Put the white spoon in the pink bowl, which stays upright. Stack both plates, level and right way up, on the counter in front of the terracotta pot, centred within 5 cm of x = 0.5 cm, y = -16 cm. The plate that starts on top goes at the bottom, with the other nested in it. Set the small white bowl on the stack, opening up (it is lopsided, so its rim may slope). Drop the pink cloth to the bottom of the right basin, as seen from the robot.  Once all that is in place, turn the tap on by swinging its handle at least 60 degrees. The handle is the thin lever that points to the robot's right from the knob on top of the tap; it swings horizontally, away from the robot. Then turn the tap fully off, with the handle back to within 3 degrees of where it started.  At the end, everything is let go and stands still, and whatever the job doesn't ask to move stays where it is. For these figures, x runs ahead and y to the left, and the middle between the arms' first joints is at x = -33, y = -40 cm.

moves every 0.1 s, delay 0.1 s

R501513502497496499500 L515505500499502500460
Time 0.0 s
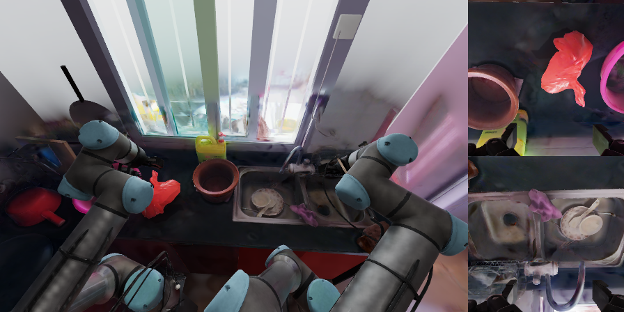C545 R598638364504588548400500508087 L416642375499590544400497505087

R502527505494491498500 L530511500497504501460
R504547508489485497500 L552519500495507501460
R506562511485480497500 L569525501493509502490
R506573513483476496500 L581530501492511503470
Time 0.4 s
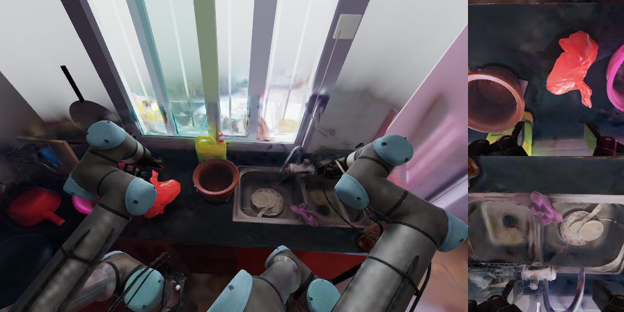C545 R598645366502590543400502500087 L424644376501591542400497509056

R507580513481474496500 L589532501491512503485
R507583514480473495500 L592533500491512503494
R507584514480472495500 L594534500490512503494
R507586514480472495500 L595534499490512503500
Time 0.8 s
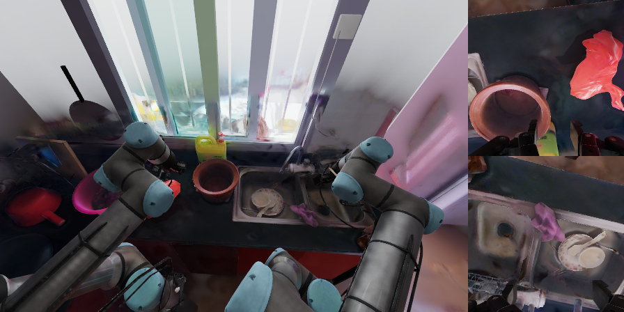C545 R600665369498596528403505478087 L445652377503594535402496519041

R507588514480472495500 L595533500491512503500
R506592513481473496500 L596533500491513503500
R506595512482474496500 L596533500491513502500
R505598510485478497500 L596533500491513502500
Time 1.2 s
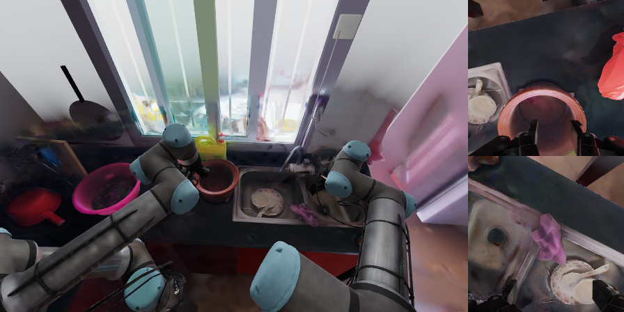C545 R602686373498599512410503456087 L468660378504596527405495530041

R504599508487482497500 L596534500490513502500
R503592505491487498500 L595535500490512502500
R501584503494492498500 L595536500491512503500
R500560501496495499500 L593541501491512503500
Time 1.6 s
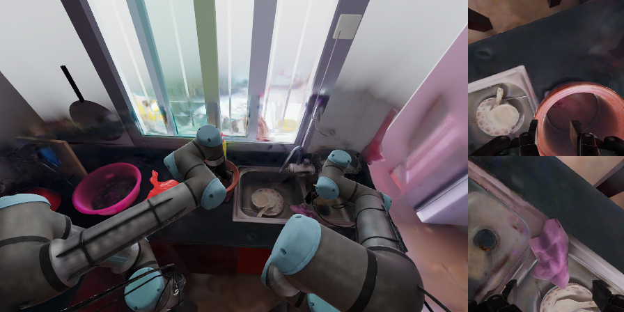C545 R603706375499600503417501444087 L488667378505598520408497539041

R500539500498497499500 L591545501491512503500
R500522500 L586552502492512503500
R500511500 L582558503492511502500
R500506500 L575566504493510502500
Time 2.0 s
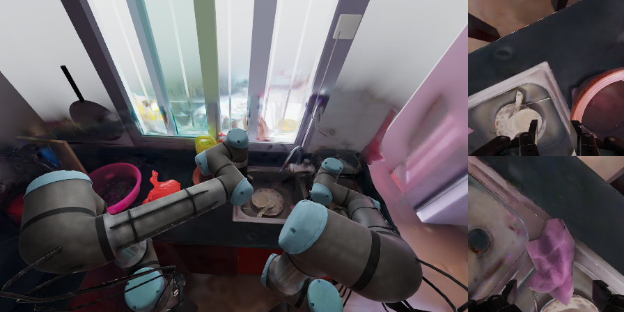C545 R603718375500600500419500441087 L513679380504599511413498549041

R500503500 L570572505493509502500
L561579507494508502500
L553584507495508503500
L545589508496507502500
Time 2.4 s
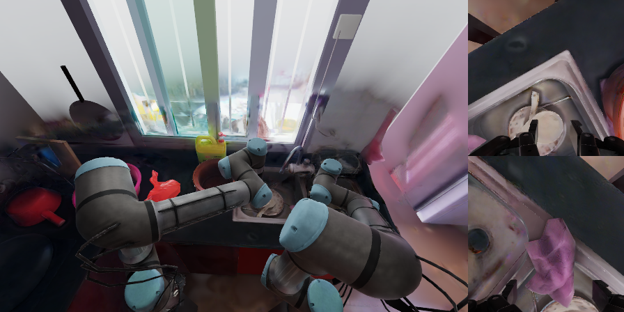C545 R603719375500600500419500441087 L527694381503600506416499555041

L539592509496506502500
L534594509497505502500
L531596509497505502500
L526597507498504502500
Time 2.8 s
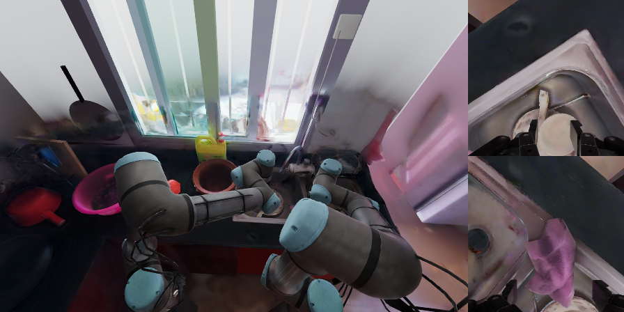C545 R603719375500600500419500441087 L537716384502600502419500559041

L522598506498503502500
L515591504
L510584503
L505561501
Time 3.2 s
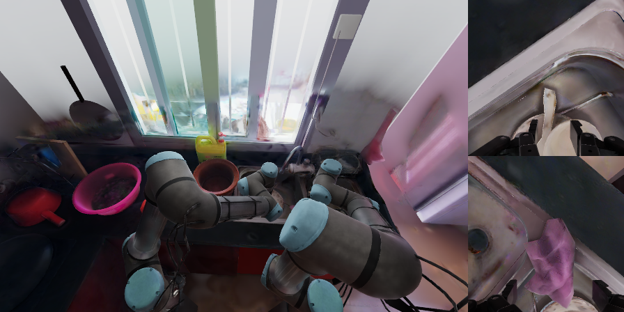C545 R603719375500600500419500441087 L543742386500600501421500561041

L502540500
L501523499
L500512499
L500506499
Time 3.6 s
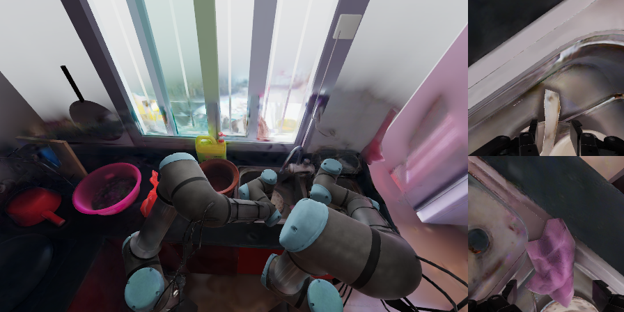C545 R603719375500600500419500441087 L544751386500600500421500562041

L500503499
hold
hold
hold
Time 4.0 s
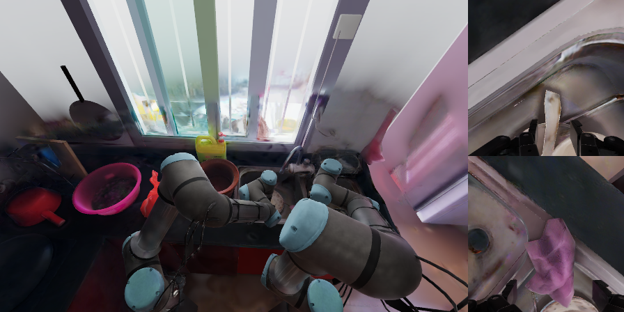C545 R603719375500600500419500441087 L544752386500600500421500562041

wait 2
R500512499 L499510500499500501500
R501523499 L499520500498500501500
R501540499 L499535499497500502500
R501553499 L499546500496500503500
R501556499 L499549500497500502500
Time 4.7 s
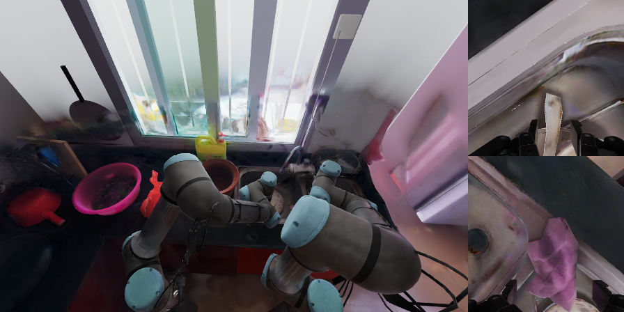C545 R603723375500600500419501441087 L544756385499600499421500562041

R500556499 L499549500497500502500
R500547498 L499536500
R499539498 L500524500
R499527498 L500513500
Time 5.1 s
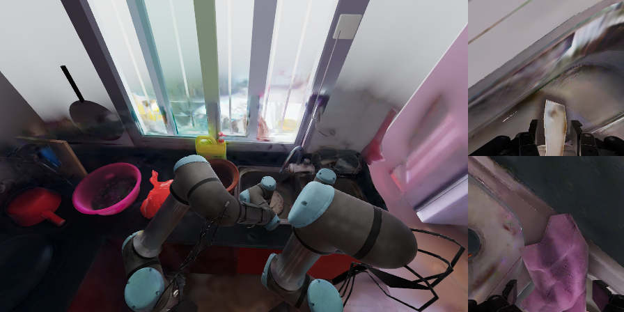C545 R604736375500600500419501441087 L543767385497600496421500562041

R499517498 L500506501
R499510499 L500503501
R499505499
R500503499
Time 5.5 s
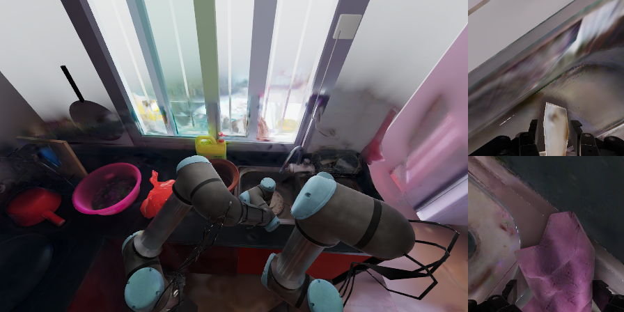C545 R604741375500600500419501441087 L543770385497600495421500562041

R499502499
R499502499
hold
hold
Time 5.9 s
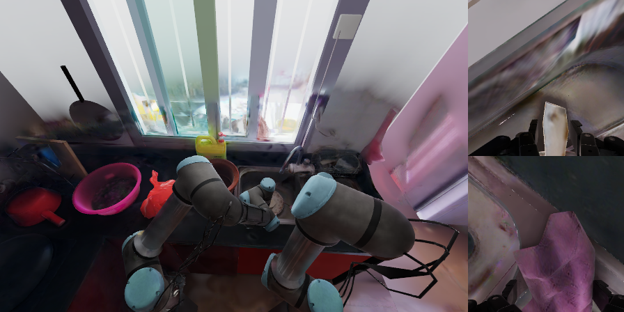C545 R603741375500600500419500441087 L543770385497600495421500562041

hold
hold
hold
R500499500500500501460 L500499500500500500460
R500499500500500501460 L500499500500500500460
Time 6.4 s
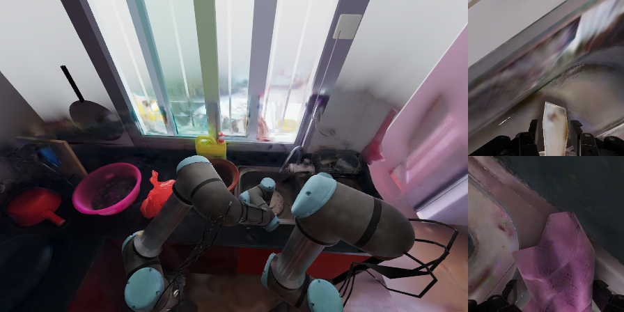C545 R603741375500600500419500441087 L543770385497600495421500562041

R500499500500501501460 L500499500500500500460
hold
R501499500500501500460 L500500500500500500474
R501499500500500500460 L500500500500500500475
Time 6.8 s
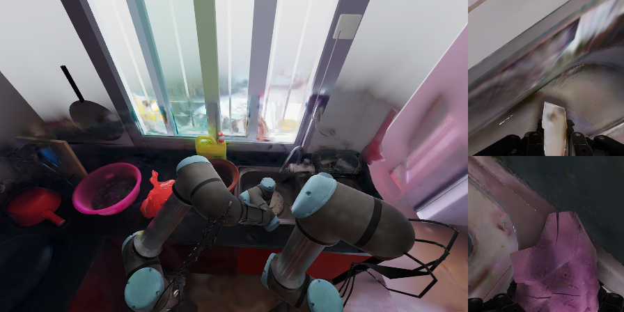C545 R603741375499600500419499441080 L543770385497600495421500562025

R501499500500500499460 L500500500500500500475
hold
hold
hold
hold
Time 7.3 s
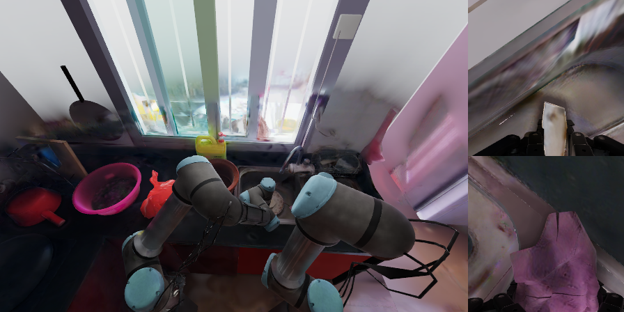C545 R603741375500600500419500441080 L543770385497600495421500562025

R500495500 L503497500
R500489500 L506494499
R500483500 L508491499
R500480500 L510490499
R500478500 L511488499
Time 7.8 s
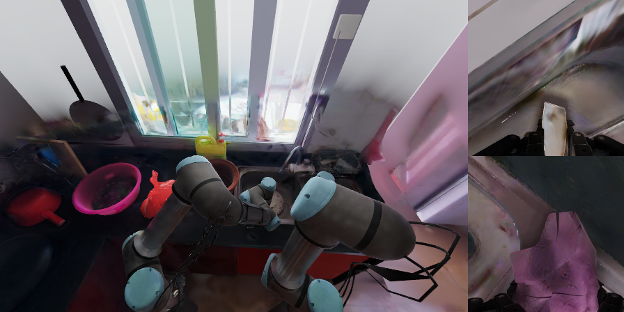C545 R603739375500600500419500441080 L544769385497600495421500562025

R500477500 L512487499
R500476500 L512485499
R500476500 L513484498
R500481500 L510487498
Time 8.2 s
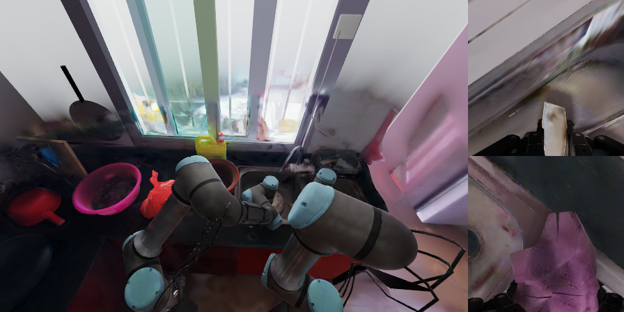C545 R604733375500600500419500441080 L547766385496600495421500562025

R500481500 L509485498
R500480500 L507483499
R500479500 L506480499
R500478500 L506478499
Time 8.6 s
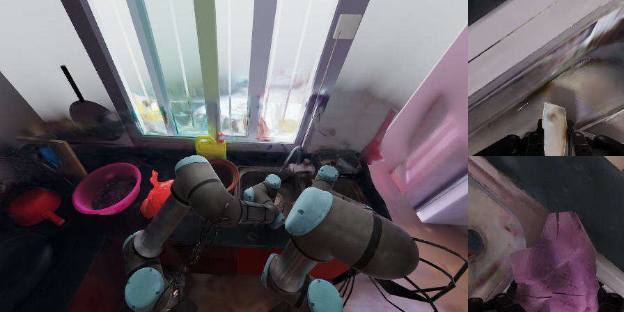C545 R604728375500600500419500441080 L549761385496600496421500562025

R500483500 L505481499
R500488500 L504484499
R500493500 L503488499
R500497500 L502490500
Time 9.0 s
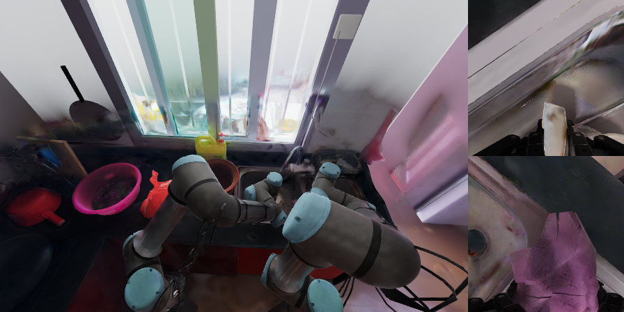C545 R604724375500600500419500441080 L550757385496600496421500562025

L502492500
L502493500
L502494500
L501495499
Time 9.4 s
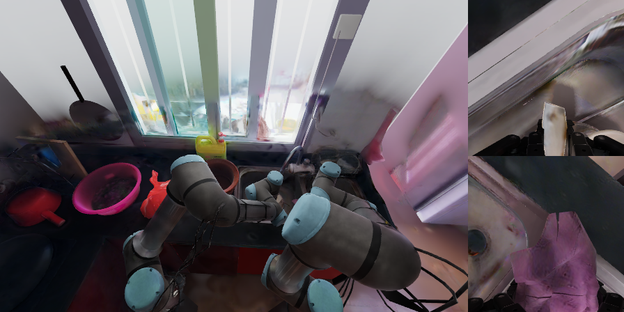C545 R603723375500600500419500441080 L550755385496600496421500562025

L501495499
L501495499
L501495499
L501495499
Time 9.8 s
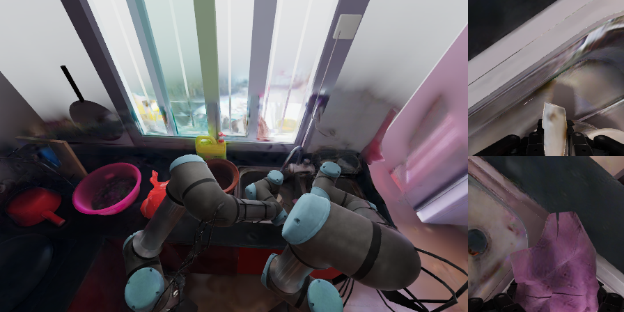C545 R604723375500600500419500441080 L550754385496600496421500562025

L502495500
L502496500
L502496500
L502496499
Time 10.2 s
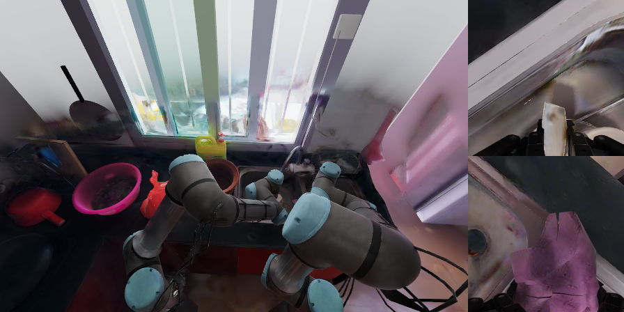C545 R604724375500600500419500441080 L550753385496600496421500562025

L501496499
L501496499
L501497499
L501498500
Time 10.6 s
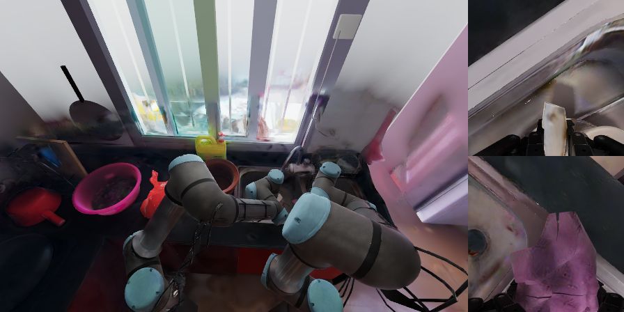C545 R603724375500600500419500441080 L550752385497600496421500562025

hold
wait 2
R509497505500495500490 L497485499
R518496509500490500490 L492470499
R531493516500482500490 L485448498
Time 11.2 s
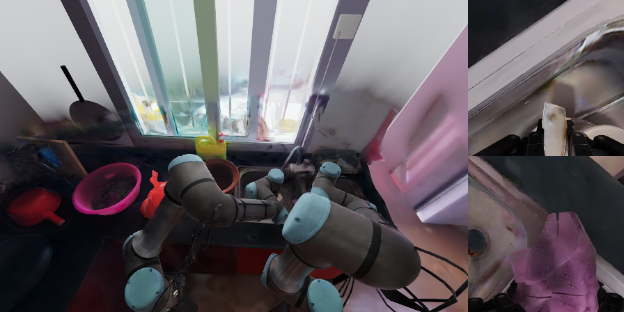C545 R604724375500600500420500440080 L550751385497600496421500562025

R541492520500476500490 L478432498
R548491523500472500490 L471420497
R553490525500470500490 L466414496
R555489526500468500490 L461412495
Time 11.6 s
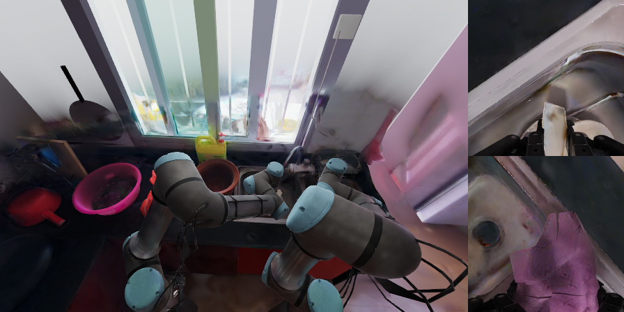C545 R612722380500600500432500427080 L546736384497600496421500562025

R557489527500468501490 L458412494
R557489527500467501490 L454413493
R557489527500467501490 L451414493
R557490527500467500490 L444420494
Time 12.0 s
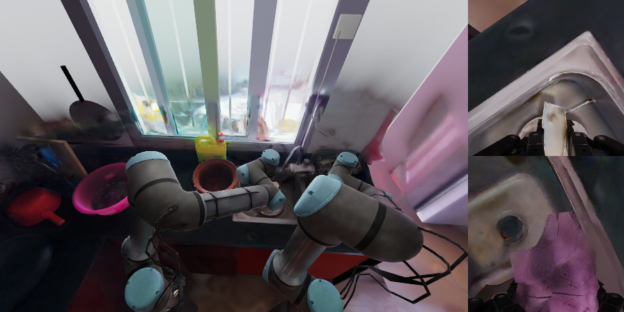C545 R627719387500600500457500410080 L536711382497600495421500562025

R557491527500467500490 L437425495
R556496527500467500490 L427437497
R556500527500467500490 L419447498
R554516526500467500490 L411462500
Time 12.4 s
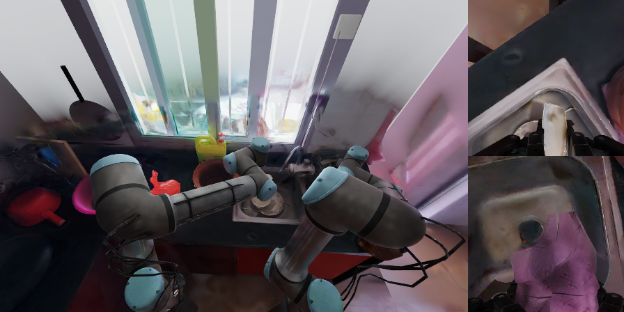C545 R639717394500600500480500402080 L523695381497600495421500562025

R552530525500468500490 L406474502
R542551519500473500490 L403485503
R532568515500478500490 L401492504
R520581509500483500490 L400496504
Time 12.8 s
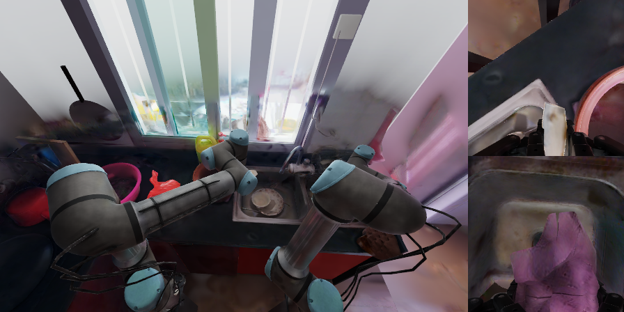C545 R652725400500600500508500400080 L498687381497600496421500562025

R512589505500488500490 L399499504
R505585502500491500490 L399500504
R502579500500494500490 L399500505
R500558499500496500490 L399501505
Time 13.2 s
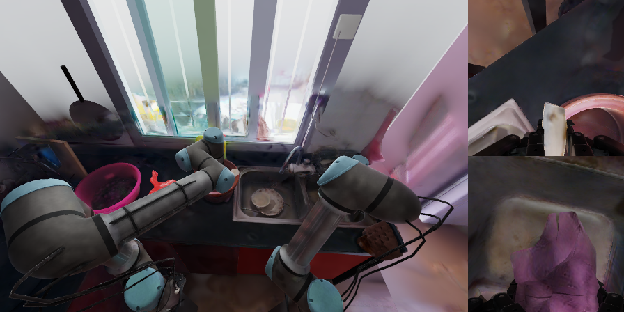C545 R655745402500600500518500402080 L474686381497600496421500562025

R500538499 L399501505
R500522499 L399501504
R500511499 L399500504
R500506499 L399500504
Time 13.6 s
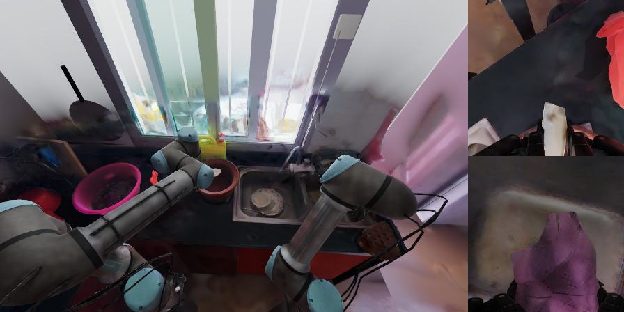C545 R655754402500600500520500402080 L450686382497600496421500562025

R500504499 L399500504
R500502499 L399500504
L399500503
L399500503
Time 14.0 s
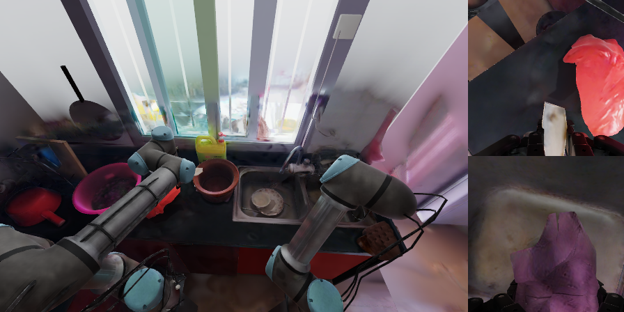C545 R655755402500600500520500402080 L426686383497600496421500562025

L399500503
L400500504
L400500505
L399501505
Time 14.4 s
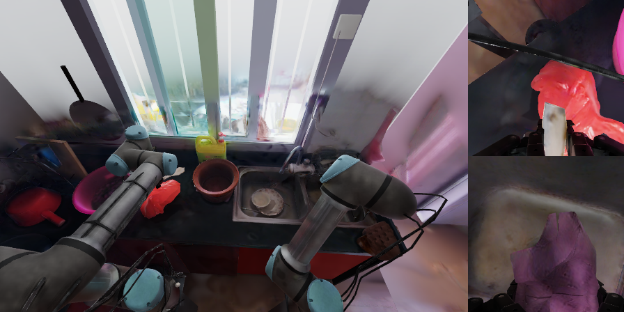C545 R655755401500600500520500402080 L405686383497600496421500562025

L399501505
L399501504
L399500504
L399502504
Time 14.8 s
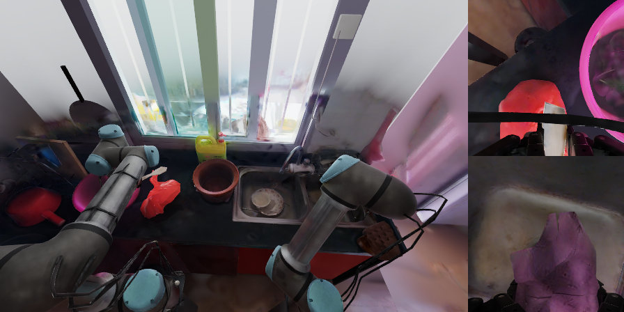C545 R655755401500600500520500402080 L378685384497600496421500562025

L399503505
L399510506
L400515507
L404527510
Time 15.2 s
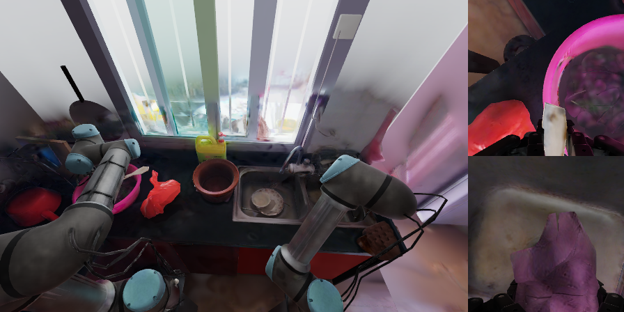C545 R655755401500600500520500402080 L357686384497600496421500562025

L407536511
L415549514
L422560516
L432571515
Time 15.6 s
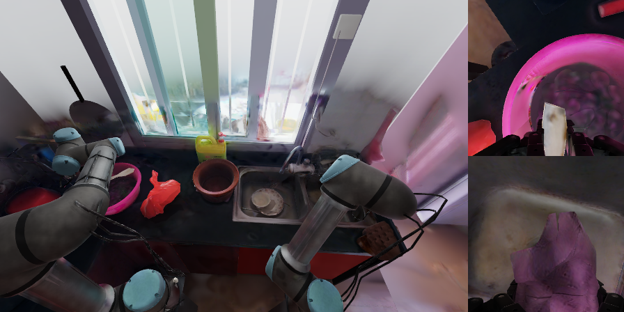C545 R655754401500600500520500402080 L332695387497600496421500562025

L441579515
L457586511
L470592507
L483585503
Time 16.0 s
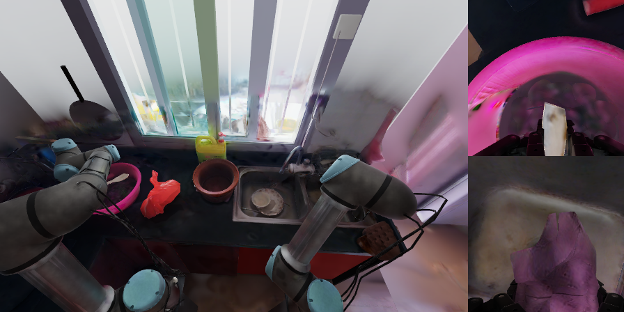C545 R655754401500600500520500402080 L320711390497600496421500562025

L491578500
L496557499
L498537498
L499522498
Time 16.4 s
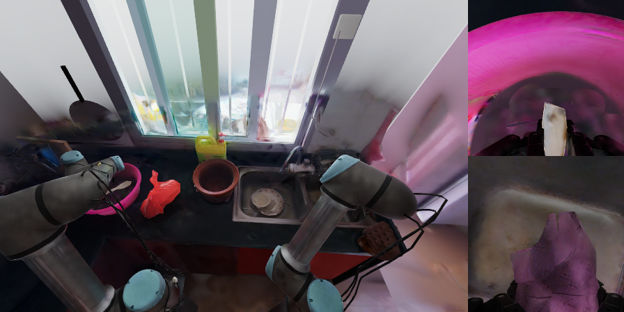C545 R655754402500600500520500402080 L317730391497600496421500562025

L499512498
L499507498
L499505498
L499504498
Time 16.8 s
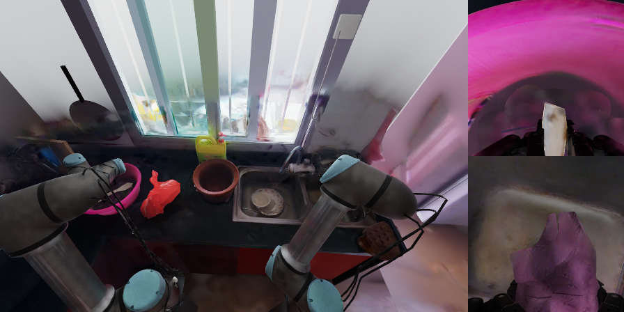C545 R655754402500600500520500402080 L317732391497600496421500562025

L500502498
hold
hold
hold
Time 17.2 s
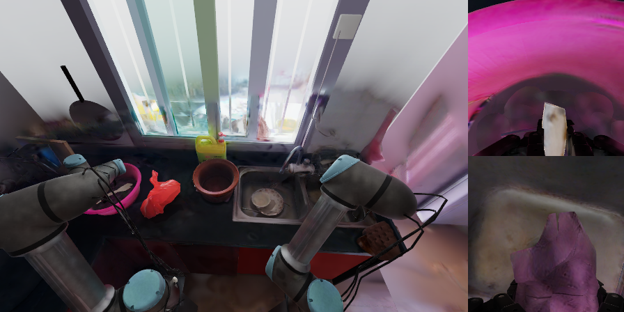C545 R655754402500600500520500402080 L317733391497600496421500562025

hold
hold
R500501500500500500514 L500499501501500500516
R500501500500500500507 L500499501501500500516
R500501500500500500507 L500499501501500500516
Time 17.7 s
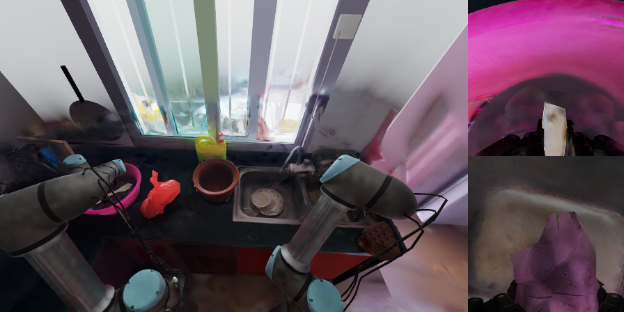C545 R655754402500600500520500402080 L317733390497600495421500562025

R500501500500500500507 L500499501501500500516
R499501500500500500507 L500499501501500500511
hold
hold
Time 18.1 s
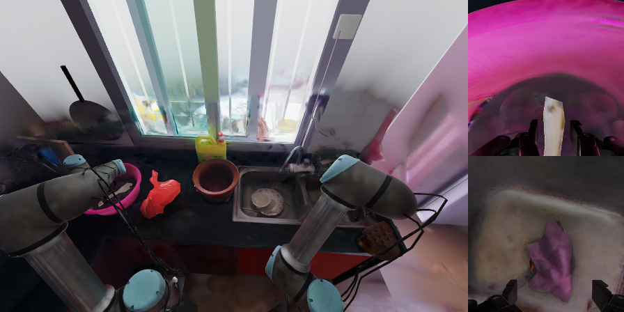C545 R655754402500600500520500402087 L317733391497600496421500562041

hold
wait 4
R501485500 L500485500
R501471500 L500469500
R499449499500499500500 L501446499
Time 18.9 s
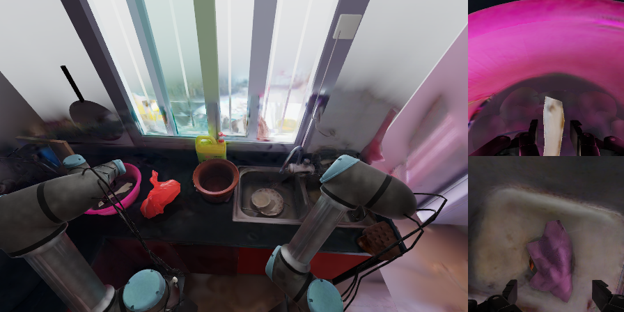C545 R654754401499600499520500402087 L317732391497600496421500562041

R499430499500498500500 L502427499
R491420494500493500500 L511417495500497500500
R485414490500489500500 L520412491501495499500
R474415483501483500500 L536416485502492498500
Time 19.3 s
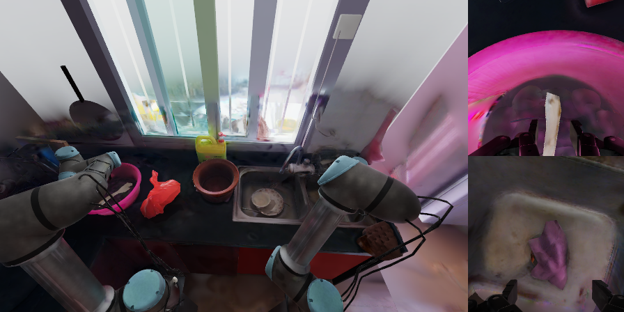C545 R654740401499600499522499403087 L318717390497600496421500561041

R466418478501478500500 L550422480503489498500
R459421473501474500500 L564434478503486497500
R454425470501471500500 L575445476503484497500
R457432471500472500500 L585459479503482497500
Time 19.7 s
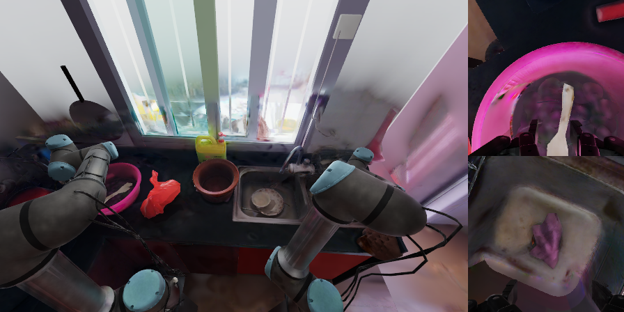C545 R645718395499600500541500409087 L330696386499600499415500553041

R460439473500475500500 L591470482502481497500
R471457480500482500500 L595481486502480497500
R481471487500488499500 L597489489501479496500
R490484493500493499500 L598495492501479496500
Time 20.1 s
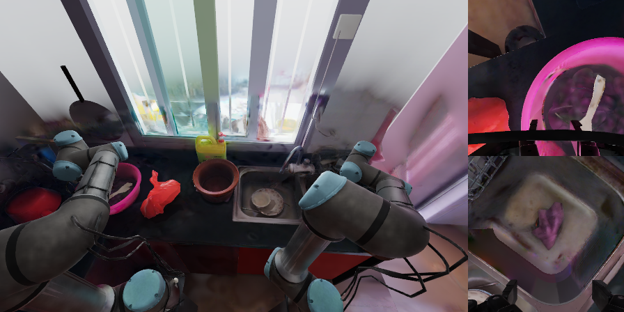C545 R637705389499600499557500418087 L353689383501600501408501538041

R495491496500496499500 L599498493500479496500
R498495498 L600500494500479496500
R499497499 L600501495500479496500
R500498500 L600502495500478496500
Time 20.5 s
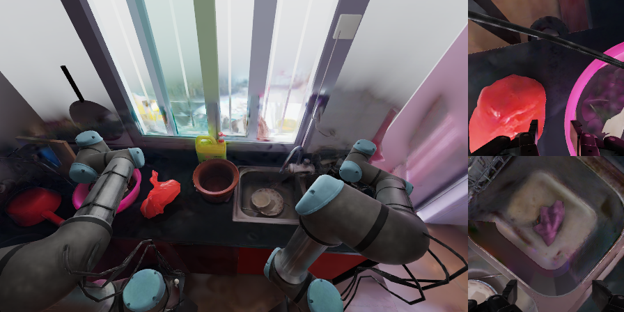C545 R635703388500600499560500420087 L377688382505600502402504521041

L600502495500478496500
L600502495500478496500
L600502495500478496500
L600502495500478496500
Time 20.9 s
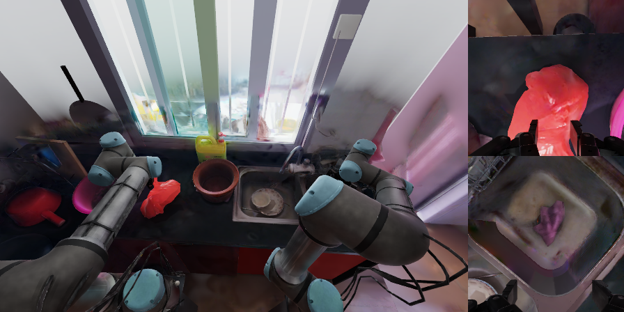C545 R635703388500600499560500420087 L401689382507600503400507503041

L600502495500479497500
L600502495500479497500
L600501495500479497500
L600501495500478496500
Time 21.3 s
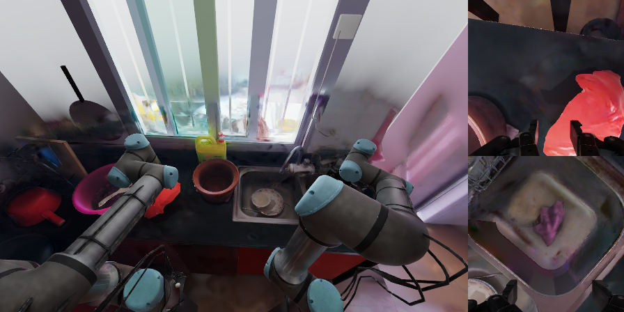C545 R635703388500600499560500420087 L425689381509599505402510485041

L599501495501478496500
L600502495501478496500
L600502495501478496500
L600502495500479496500
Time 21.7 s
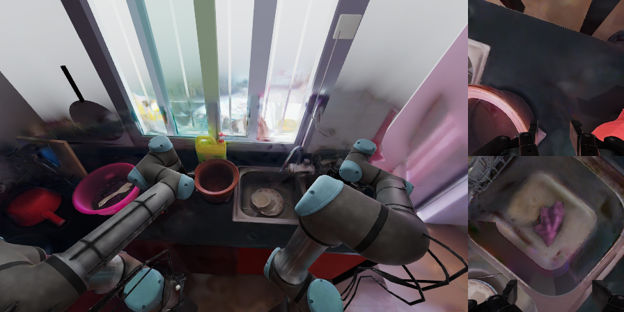C545 R635703388500600499560500420087 L446689381511599507406513469041

L600503495500479496500
L600506496500479496500
L600508497501479496500
L599515499501479496500
